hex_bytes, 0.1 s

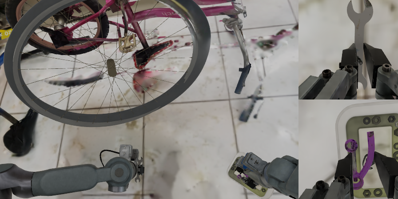R 224 981 105, -14 98 11, 61 0 79, 26. L -213 1013 148, 1 98 18, 100 0 -7, 11. Camera 1068, -14 89 43, 99 16 0

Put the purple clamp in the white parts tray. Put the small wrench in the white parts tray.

7DA82080D800800800FFF801815812800800800FFF
